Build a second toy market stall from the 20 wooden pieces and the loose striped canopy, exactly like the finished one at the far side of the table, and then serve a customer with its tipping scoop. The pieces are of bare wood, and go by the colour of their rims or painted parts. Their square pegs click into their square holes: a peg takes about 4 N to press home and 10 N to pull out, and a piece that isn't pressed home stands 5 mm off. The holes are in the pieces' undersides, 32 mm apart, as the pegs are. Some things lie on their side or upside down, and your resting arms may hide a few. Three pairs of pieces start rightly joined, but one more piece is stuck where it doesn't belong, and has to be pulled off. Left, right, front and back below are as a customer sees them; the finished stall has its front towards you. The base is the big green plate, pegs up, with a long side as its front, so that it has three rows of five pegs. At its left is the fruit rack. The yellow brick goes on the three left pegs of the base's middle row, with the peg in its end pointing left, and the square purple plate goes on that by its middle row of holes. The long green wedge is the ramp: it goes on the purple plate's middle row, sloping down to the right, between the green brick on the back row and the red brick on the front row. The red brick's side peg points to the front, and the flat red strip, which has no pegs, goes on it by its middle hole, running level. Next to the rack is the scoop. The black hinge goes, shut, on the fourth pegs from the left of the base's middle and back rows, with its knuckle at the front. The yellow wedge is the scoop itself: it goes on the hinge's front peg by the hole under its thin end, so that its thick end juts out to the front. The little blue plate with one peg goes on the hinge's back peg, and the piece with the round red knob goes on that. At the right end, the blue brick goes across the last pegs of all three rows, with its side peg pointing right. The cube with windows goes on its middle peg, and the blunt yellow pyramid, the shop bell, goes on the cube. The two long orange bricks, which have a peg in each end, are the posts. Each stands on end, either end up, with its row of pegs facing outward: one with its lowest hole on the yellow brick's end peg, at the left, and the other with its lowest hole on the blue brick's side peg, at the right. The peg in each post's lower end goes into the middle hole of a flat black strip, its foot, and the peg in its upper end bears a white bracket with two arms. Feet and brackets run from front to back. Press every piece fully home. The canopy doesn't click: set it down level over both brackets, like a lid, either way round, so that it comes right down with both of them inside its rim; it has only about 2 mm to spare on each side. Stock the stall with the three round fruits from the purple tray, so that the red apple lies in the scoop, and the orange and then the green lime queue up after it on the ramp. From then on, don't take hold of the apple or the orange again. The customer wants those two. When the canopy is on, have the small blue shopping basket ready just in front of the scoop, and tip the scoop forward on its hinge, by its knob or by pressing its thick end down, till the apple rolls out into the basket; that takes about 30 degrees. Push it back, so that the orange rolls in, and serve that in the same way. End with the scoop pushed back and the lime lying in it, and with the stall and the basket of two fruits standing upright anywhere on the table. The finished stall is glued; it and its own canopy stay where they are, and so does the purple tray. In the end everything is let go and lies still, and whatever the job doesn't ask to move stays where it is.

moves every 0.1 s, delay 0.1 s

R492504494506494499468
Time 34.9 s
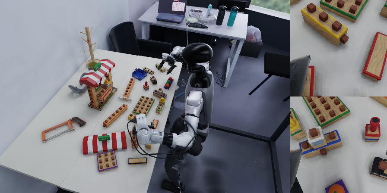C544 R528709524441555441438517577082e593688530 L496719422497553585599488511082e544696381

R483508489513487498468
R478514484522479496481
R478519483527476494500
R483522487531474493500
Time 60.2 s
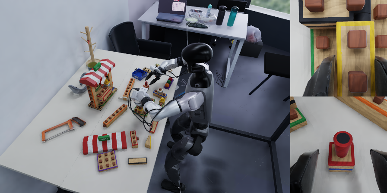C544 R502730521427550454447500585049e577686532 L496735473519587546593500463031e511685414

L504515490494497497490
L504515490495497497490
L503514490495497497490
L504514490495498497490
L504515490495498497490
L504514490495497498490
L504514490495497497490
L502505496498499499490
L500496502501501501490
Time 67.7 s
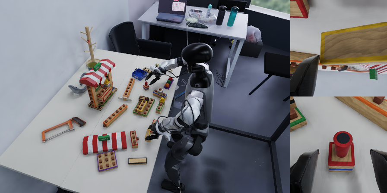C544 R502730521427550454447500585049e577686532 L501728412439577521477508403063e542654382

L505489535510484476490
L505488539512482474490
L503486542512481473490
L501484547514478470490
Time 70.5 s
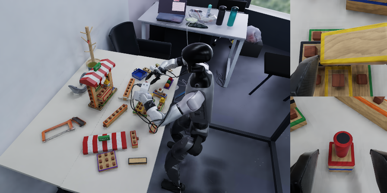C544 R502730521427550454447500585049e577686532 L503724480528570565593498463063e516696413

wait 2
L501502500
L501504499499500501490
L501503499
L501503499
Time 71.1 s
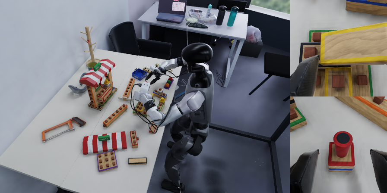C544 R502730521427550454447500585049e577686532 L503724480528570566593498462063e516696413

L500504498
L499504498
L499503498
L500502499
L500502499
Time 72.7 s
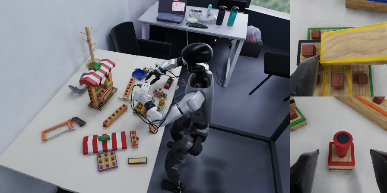C544 R502730521427550454447500585049e577686532 L503725480528570565593498462063e516696413

L500505500
L500509499498499500490
L500511497497498499490
L500512496497498498490
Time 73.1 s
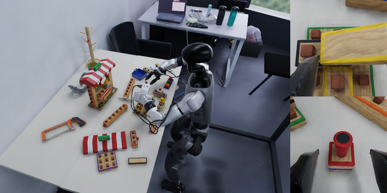C544 R502730521427550454447500585049e577686532 L503727480528571565593498462063e516697413

L500515494496498498490
L500515494496498498490
L500513494495498498490
L500512494496497497490
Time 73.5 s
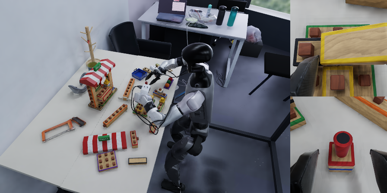C544 R502730521427550454447500585049e577686532 L503728480528571565592499462063e517697413

L500511495496497497490
L500511495496497498490
L500511495496497498490
L500511495496497498490
L500511495496497497490
L500511495496497497490
L500511495496497497490
L501504498499499499490
L502497501501501500490
L501498500501501500514
L501499500500500499508
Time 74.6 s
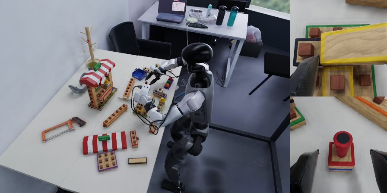C544 R502730521427550454447500585049e577686532 L503728480528571565593499462064e517697413

hold
hold
hold
L501498501
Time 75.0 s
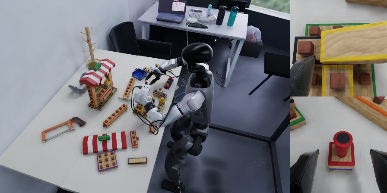C544 R502730521427550454447500585049e577686532 L503728479527571565593498463071e517697413

hold
hold
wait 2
R496507497
R491515494
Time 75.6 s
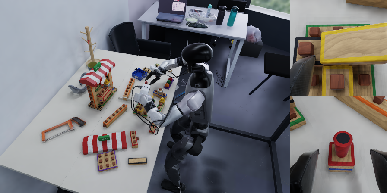C544 R502730521427550454447500585049e576686532 L503728480527571565593498463071e517697413

R490518494
R491516497
R494511499
R496508499
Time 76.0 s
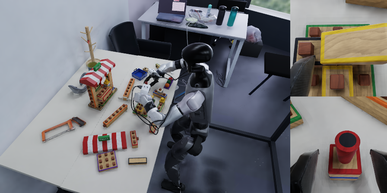C544 R499735519427550454447501585049e573690530 L503728480527571565593499463071e517697413

R498504500
R498502499
hold
hold
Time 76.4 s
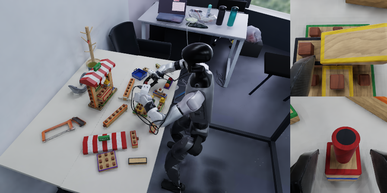C544 R499737519427550454447500585049e572692530 L503728480527571565593499463071e517697413

R499500499500499500471
R499500499500499500471
R499500499500500500483
R500500499500500500489
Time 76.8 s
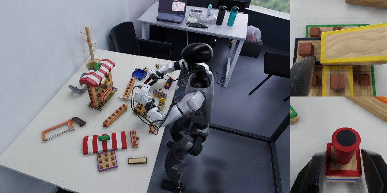C544 R498737519427550454447500585031e572692530 L503728480527571565593499463071e517697413

R500500499500500500489
R500500499500500500489
hold
hold
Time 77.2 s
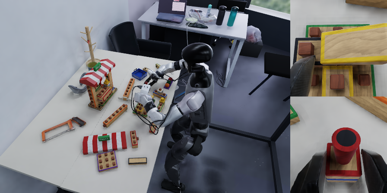C544 R498737519427550454447500585031e572692530 L503728480527571565593499463071e517697413

hold
hold
R501489501 L497494494
R501479500 L495487488
R495467482499491501490 L489481475502497498500
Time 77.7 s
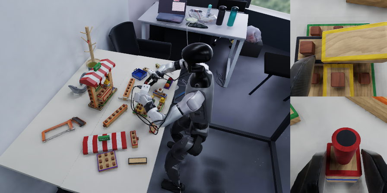C544 R499735519427551455447500585031e572690530 L503727479527571565593499463071e517696411

R488462462498481502490 L486479467504495496500
R485460443499471502490 L480479453508489494500
R488464435500467500490 L476478446511485493500
R492475429501464498490 L471480440515478496500
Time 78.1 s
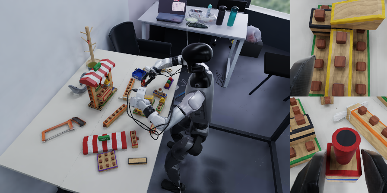C544 R494721505438548438428498570031e566686530 L497721465523568570596496472071e519694402

R495485429502464496490 L467480440517474500500
R498507454502476496490 L469481445515475505500
R499522478501488496490 L470479453513477508500
R500519497501497499490 L481484473508486507500
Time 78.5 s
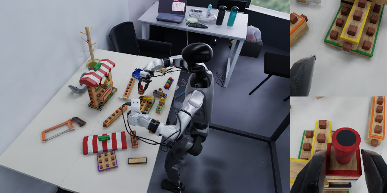C544 R492717483467549420408500538031e553685524 L488717444503556583600496499071e528693389

R499508499 L489489487505493504500
L496494496502498502500
L498499496
L500500497
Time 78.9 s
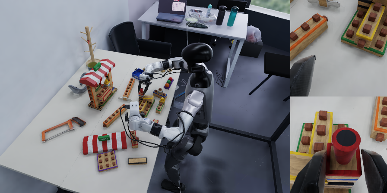C544 R492721483469550420407500537031e552687523 L484714440493551586600501508071e531693386

L500501497
L500501498
hold
hold
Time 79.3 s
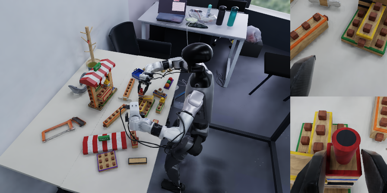C544 R492721483468550420407500537031e552687523 L484714439492551586600501508071e532693386

R500501500
R501503500
R501503500
R501502500
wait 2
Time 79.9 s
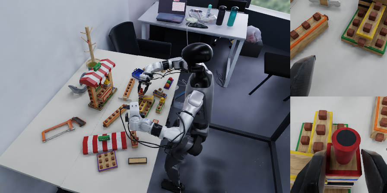C544 R492721483468550419407500536031e552688523 L484714439492551586600501508071e532693386

R501503500
R501504500
R500504500
R500504500
R500505500
R501505501
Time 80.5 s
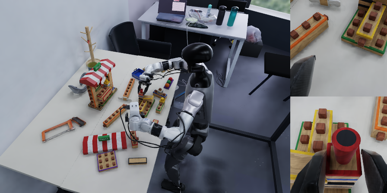C544 R492722483468550419407500536031e552688523 L484714439492551586600501508071e532693386

R502508502501501499490
R503511502501501497490
R503515503502501496490
R504518504502501495490
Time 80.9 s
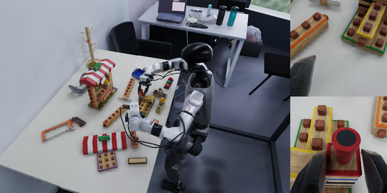C544 R492724483468550420407500537031e552689522 L484714439492551586600501508071e532693386

R505518504503501495490
R505515505503501495490
R505515504503501495490
R505514503502501495490
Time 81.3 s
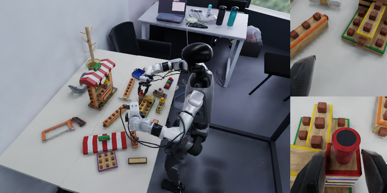C544 R492725483469550419407500536031e551689522 L484714439492551586600501508071e532693386

R505514503502501496490
R505514503503502495490
R505514503503502495490
R505514504503502495490
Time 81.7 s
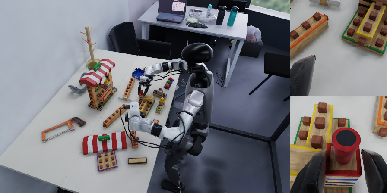C544 R492725483469550419407500536031e551689522 L484714439492551586600501508071e532693386

R505514504503502495490
R505514504502502495490
R502505501501501498490
R499496498499501501490
R499496498499501501519
R499497499499501501519
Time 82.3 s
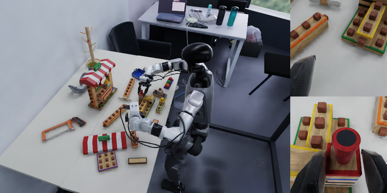C544 R492725483469551420407500537033e551689522 L484714439492551586600501508071e532693386

R500498500499500501514
hold
hold
hold
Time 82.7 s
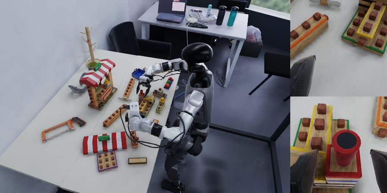C544 R492724483468550419407500537049e552689522 L484714439492551586600501508071e532693386

hold
R502491506
R505482511
R520470515498499497500
R533461515496498495500
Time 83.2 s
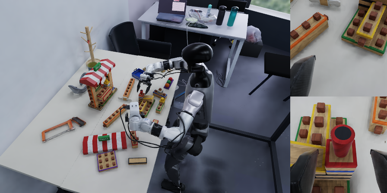C544 R493721486467551420408500538049e555687525 L484714439492551586600501508071e532693386

R551464520499501493500
R563472521503503492500
R564499522512508493500
R558523518518511495500
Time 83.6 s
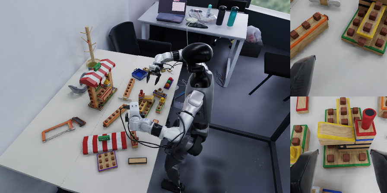C544 R511712497468557424410506543049e570676533 L484714439492551586600501508071e532693386

R539536509516509497500
R522534502511505500500
R508522498506502501500
R504512501504501500500
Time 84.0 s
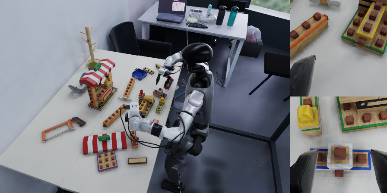C544 R524722501463569438415501553049e582668533 L484714439492551586600501508071e532693386

R502504501
R502504503
R502503502
R502503502
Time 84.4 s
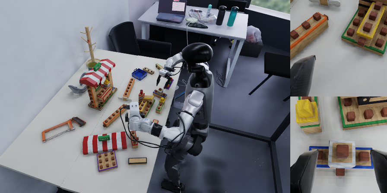C544 R524723500462570440415500553049e583669533 L484714439492551586600501508071e532693386

R502503502
R501502502
R501502502
hold
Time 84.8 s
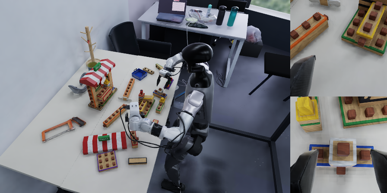C544 R525723501463571440415500553049e583669533 L484714439492551586600501508071e532693386

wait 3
R497508497
R495516494
R494519492
R495518494
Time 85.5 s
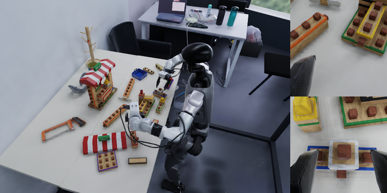C544 R524727499463571440415500553049e581671534 L484714439492551586600501508071e532693386

R497513496
R498509497
R499504499
R499502498
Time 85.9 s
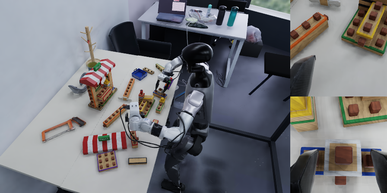C544 R523731498463571440415500553049e580675534 L484714439492551586600501508071e532693386

hold
hold
R499500498500500500470
R500500498499500500470
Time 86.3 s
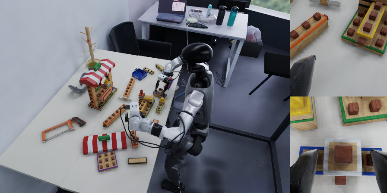C544 R523731498463571441416500553043e580675534 L484714439492551586600501508071e532693386

R500500498500500500482
R500499498499499500489
R500499498500499500489
R500499499500500500489
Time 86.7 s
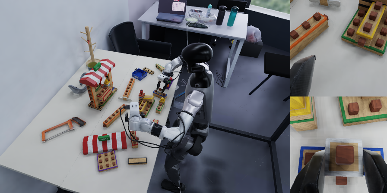C544 R523732498463571441416500554031e580675534 L484714439492551586600501508071e532693386

hold
hold
hold
hold
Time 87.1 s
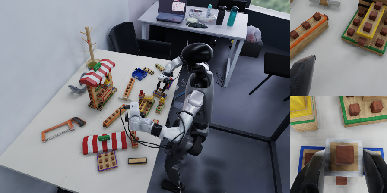C544 R523731498463572441415500553031e579675534 L484714439492551586600501508071e532693386

R500489500
R500479500
R483468496502491502490
R468463490504483503490
R452474484502484501490
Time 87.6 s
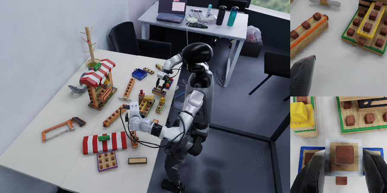C544 R519723496466571439412498547031e577673533 L484714439492551586600501508071e532693386

R447490484500492496490
R462510485498498494490
R478523492500502495490
R492519499501502498490
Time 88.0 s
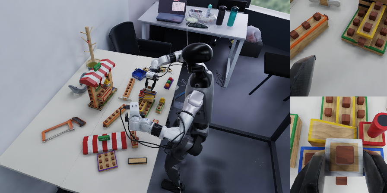C544 R504720489475571434406500535031e560679530 L484714439492551586600501508071e532693386

R495508499
R497501501
R498500499
R498499499
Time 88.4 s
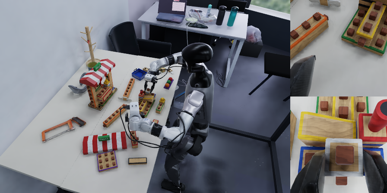C544 R503724488475572435407501537031e558681529 L484714439492551586600501508071e532693386

R498499499
R498499500
hold
hold
